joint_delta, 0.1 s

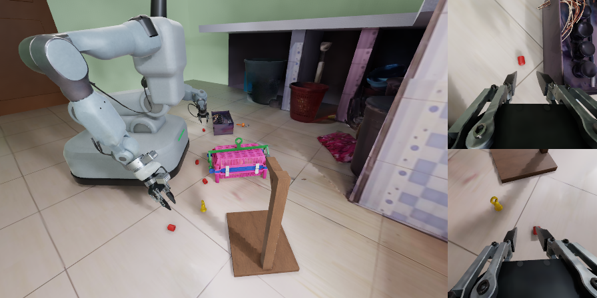R joints -130 23 11 103 66 26 27, 89 -470 98, 53 -18 -83, -20 -98 9, 41. L joints 102 -75 -38 -112 -80 -16 -74, 123 454 104, -1 50 -87, 99 14 7, 41. Camera 328 -1060 712, -2 87 -49, 100 3 0

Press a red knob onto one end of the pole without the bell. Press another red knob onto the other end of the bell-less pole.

R449515557458620502388501 L430496486564494480435501
